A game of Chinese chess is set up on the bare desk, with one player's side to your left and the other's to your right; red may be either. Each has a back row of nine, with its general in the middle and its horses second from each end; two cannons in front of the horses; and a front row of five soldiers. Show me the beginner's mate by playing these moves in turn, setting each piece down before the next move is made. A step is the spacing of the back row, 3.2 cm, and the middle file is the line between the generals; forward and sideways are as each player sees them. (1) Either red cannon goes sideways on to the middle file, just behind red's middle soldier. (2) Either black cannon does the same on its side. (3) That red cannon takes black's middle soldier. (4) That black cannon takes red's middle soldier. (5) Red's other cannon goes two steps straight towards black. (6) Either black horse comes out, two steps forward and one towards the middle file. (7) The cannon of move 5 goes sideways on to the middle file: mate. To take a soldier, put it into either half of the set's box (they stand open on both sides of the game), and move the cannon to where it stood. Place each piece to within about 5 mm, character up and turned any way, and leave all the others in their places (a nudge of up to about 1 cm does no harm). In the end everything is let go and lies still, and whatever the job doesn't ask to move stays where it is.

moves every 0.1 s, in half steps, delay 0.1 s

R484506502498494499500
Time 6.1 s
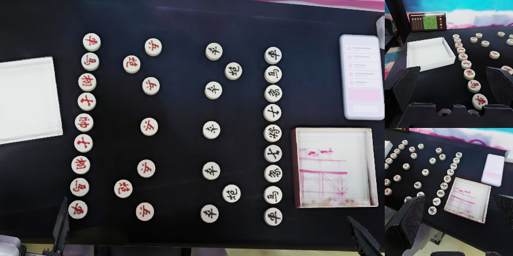C577 R573633259469559575594505534083e572626193 L469655264516528595599501483082e456623178

R470514501497488498500
R431530506492474494487
R402544509488462492487
R375556510485450490483
R366564509485446487489
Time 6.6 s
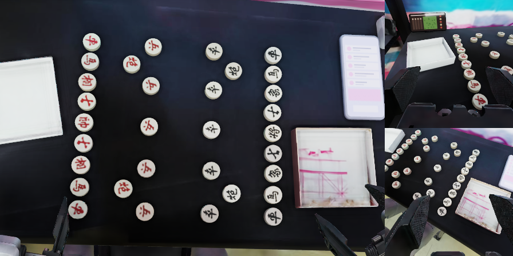C577 R558640261457564564585504553066e573626198 L469655264516528595599501483082e456623178

R360566507484444484484e555452559
R351566503483442489488
R347566501483444489484
R356574492480446484489
R365586481477446477494e448534663
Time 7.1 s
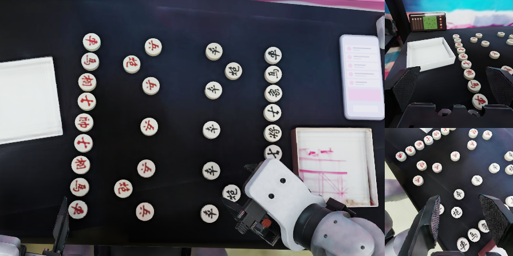C577 R526651267444573539556498583041e576625220 L469655264516528595599500483082e456623178

R373590481477446473500e425522647
R383586484480450472500
R390578488485452473500
R431562499494466477500
R454542503500476483500
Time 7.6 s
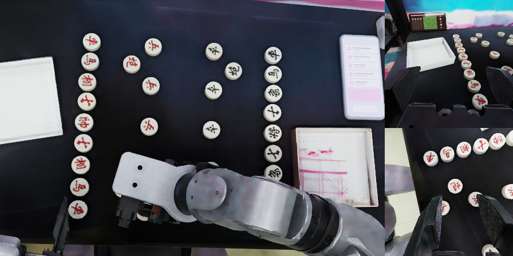C577 R499666265448585509520502598040e561630247 L469655264516528595599500483082e456623178

R479532503501490491500
R486524503502494497500
R496512507e504488508
R494500506e503486509
R495494504
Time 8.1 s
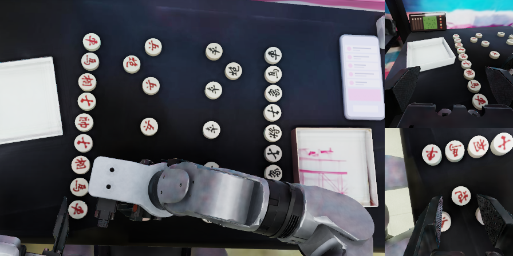C577 R497672265452588506516502599040e557629251 L469655264516528595599500483082e456623178

R492492502
R494492506
R494492506
R495492504
R496494502
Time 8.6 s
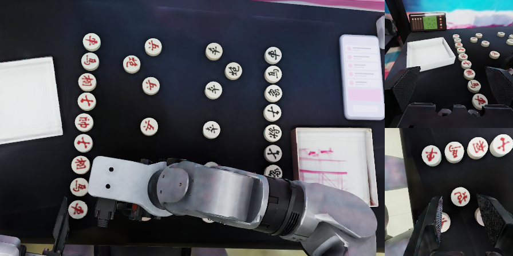C577 R496672265452587506516502599040e557628252 L469655264516528595599500483082e456623178

R497496501
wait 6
R502510501
R501518503
R501526503
R505532503
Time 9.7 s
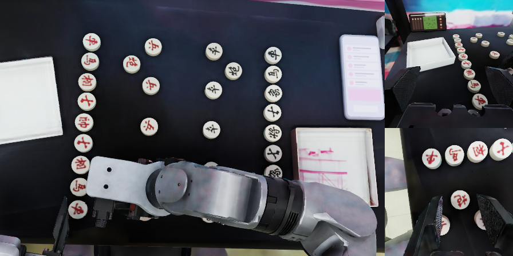C577 R496673265451587507515501599040e557628252 L469655264516528595599500483082e456623178

R504528501
R504520501
R504512501500502500479
R504508501500502500479
R504506501498502499489
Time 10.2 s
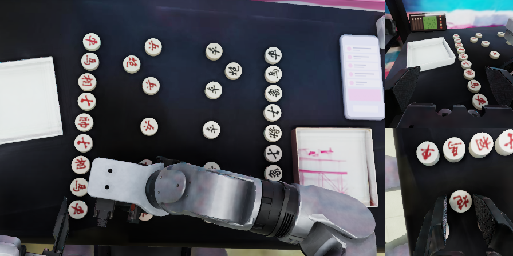C577 R495676265450586507515501599025e557628251 L469655264516528595599500483082e456623178

R506506502499500497495
R507506500499500497495
R506506502501500498495
R506482502499502497488
R506460499
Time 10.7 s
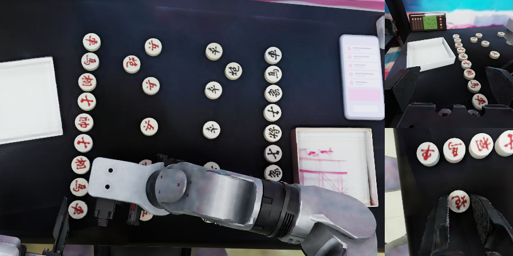C577 R496676266451587507515501599025e557628252 L469655264516528595599500483082e456623178

R503458509498504499490
R495468521
R497484554501510503490
R501490580499516502490
R502496600501522503490
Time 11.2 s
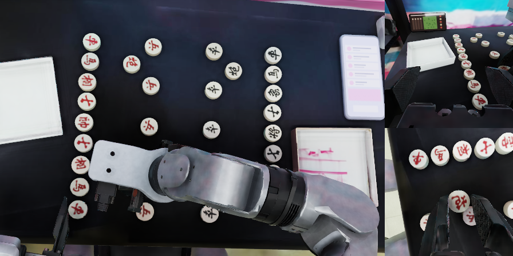C577 R497670274453588509521501598025e556625255 L469655264516528595599500483082e456623178

R503500606501522503490
R502506579501516503490
R502510557502512501490
R500516529502506501505
R497518515
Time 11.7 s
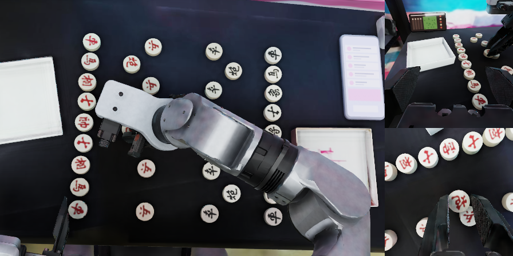C577 R498673289454588515533501594025e553622258 L469655264516528595599500483082e456623178

R497516508
R497514505
R497508505
R495504504
R496502502
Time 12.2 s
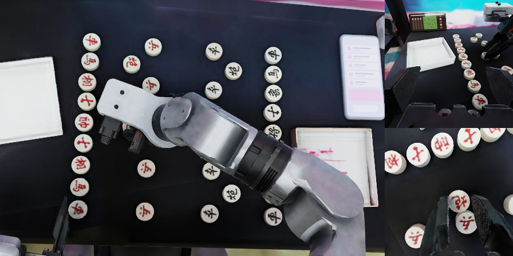C577 R498676290453587516533501594025e552623258 L469655264516528595599500483082e456623178

hold
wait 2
R498498499
R496496499
R496498499
R497500501
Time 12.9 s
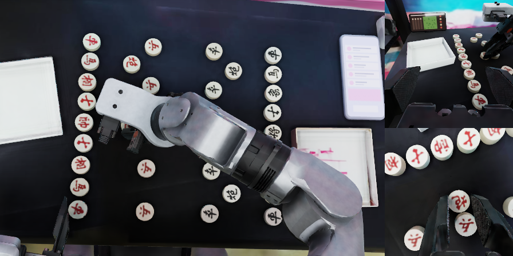C577 R497676290453587516533500594025e551623258 L469655264516528595599500483082e456623178

hold
hold
hold
hold
R500498500500500500514
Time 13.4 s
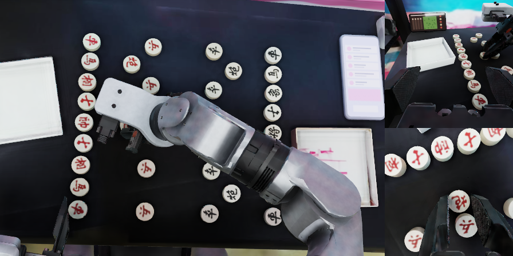C577 R497676290453587516533501594025e551623258 L469655264516528595599500483082e456623178

R500498500500500500511
R497476501500500500506
R496454502
R507456507501502503500
R520472513501506503500
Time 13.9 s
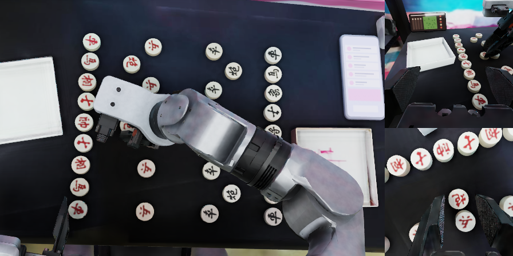C577 R498672290454588515533501594035e553621258 L469655264516528595599500483082e456623178

R549486528501512503500
R569488541501518503500
R588490552501522503500
R595492557501524503500
R600494563502526504500
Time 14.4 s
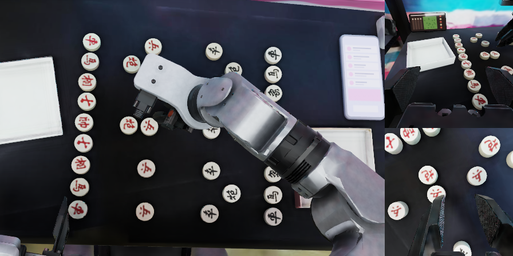C577 R514671299457588521546501589035e559618257 L469655264516528595599500483082e456623178

R602494564502526504500
R599496560503524502500
R596498558503524499500
R574500548504518501500
R554504534503512499500
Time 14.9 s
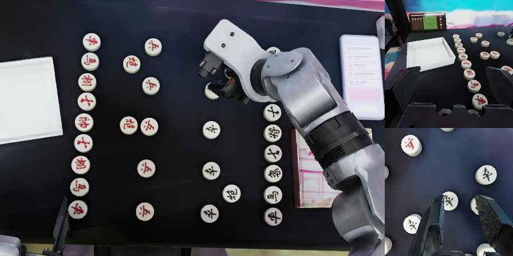C577 R535672310461587529562502579035e562616256 L469655264516528595599500483082e456623178

R527508518
R514510512
R507504507
R505500503
R505498503
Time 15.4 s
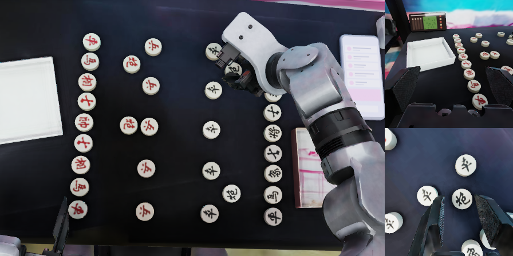C577 R537674312461587530563502578035e560616257 L469655264516528595599500483082e456623178

R505496503
R505496503
R503496502
R503496502
R502496504
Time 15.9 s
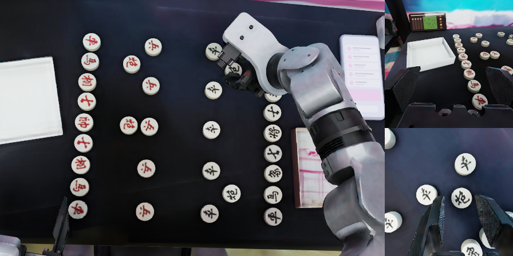C577 R538674312461587530563502578035e561616257 L469655264516528595599500483082e456623178

R501496503
R502498501
hold
hold
hold
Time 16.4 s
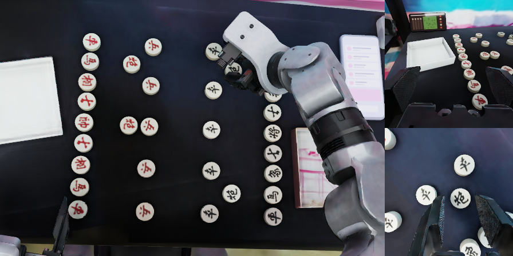C577 R538673312461587530563501578035e560616257 L469655264516528595599500483082e456623178

R502510501
R501520503
R502522504
R501518498
R502512497500500500484
R499508497500500500484
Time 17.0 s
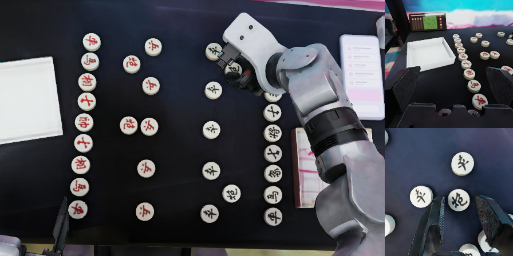C577 R538676313461587530563501577028e559617258 L469655264516528595599500483082e456623178

R498504499500500500491
R499504497498500499495
R499504497498500499495
R499504497498500499495
R498482499500500500488
R499458497
R496458488499494502490
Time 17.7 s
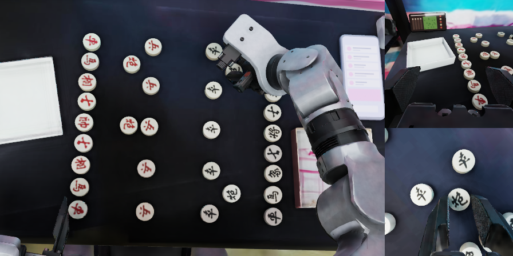C577 R539674312463588530563500578025e561617256 L469655264516528595599500483082e456623178

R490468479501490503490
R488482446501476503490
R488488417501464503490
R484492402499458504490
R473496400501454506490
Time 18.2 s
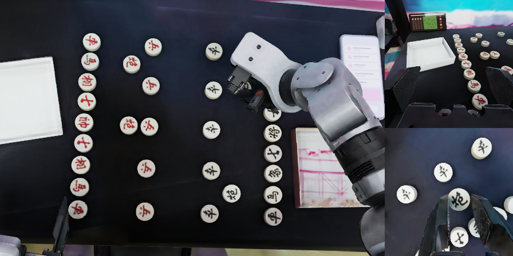C577 R540671300459588523549501587018e570614250 L469655264516528595599500483082e456623178

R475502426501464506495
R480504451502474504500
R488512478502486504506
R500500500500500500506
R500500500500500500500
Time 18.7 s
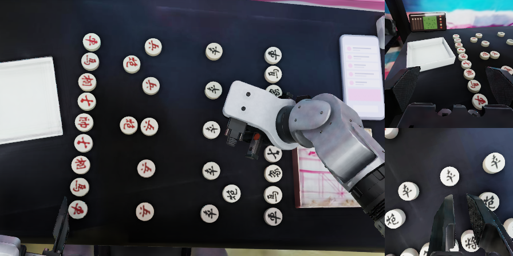C577 R537672289454587515533501594018e576613245 L469655264516528595599500483082e456623178

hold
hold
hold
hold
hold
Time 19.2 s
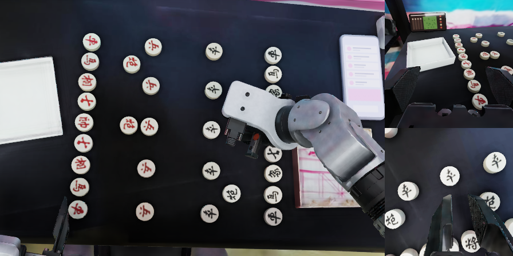C577 R537672289454588515533502594018e576613245 L469655264516528595599500483082e456623178

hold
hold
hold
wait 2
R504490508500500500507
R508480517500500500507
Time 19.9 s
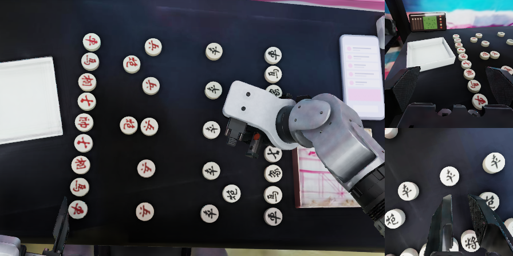C577 R537672289453587514533502594021e575613245 L469655264516528595599500483082e456623178

R519482537502500501517
R527492552502500501514
R525506548502500501508
R523516535
R515520517
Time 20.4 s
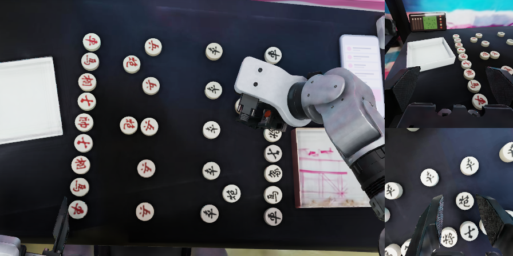C577 R541670297451586515533502594038e573613249 L469655264516528595599500483082e456623178

R508518510
R502512504
R502508501
R501504498
hold
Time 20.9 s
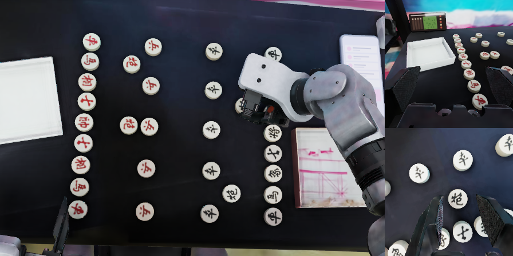C577 R542672299452586516533501594038e571615250 L469655264516528595599500483082e456623178

hold
hold
hold
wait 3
R500514500
R499528497501500498500
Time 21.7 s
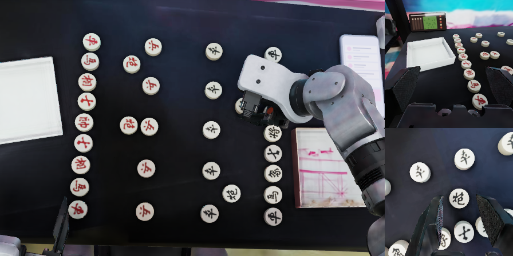C577 R542673298452587515532502595038e571615250 L469655264516528595599500483082e456623178

R501526498
R503518499
R502508501501502498481
R503506499500502500481
R503504499500500500489
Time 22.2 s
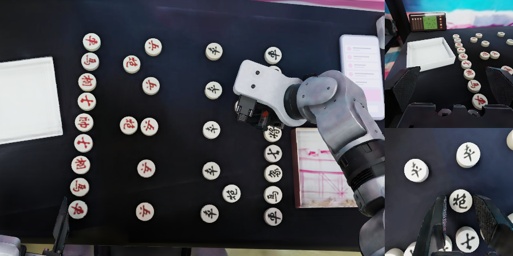C577 R541677298453587515533501595025e570617250 L469655264516528595599500483082e456623178

R502502497500500500494
R502502497498500499495
R502502497498500499495
R504480498498502499488
R503458499
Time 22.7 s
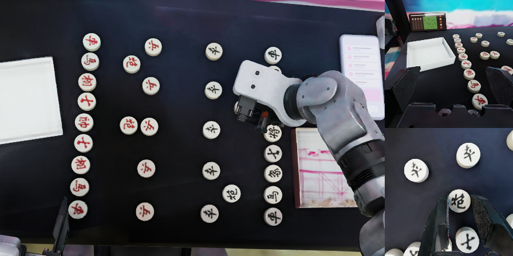C577 R542677298454587515533501594025e571616249 L469655264516528595599500483082e456623178

R494456491
R481464485
R474480468
R468488454
R469500457
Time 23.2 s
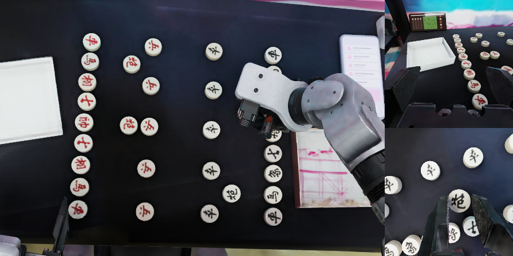C577 R541671292455588515533502594025e574613247 L469655264516528595599500483082e456623178

R471504471
R483512489502500504505
R492518497
R496518502
R498516503
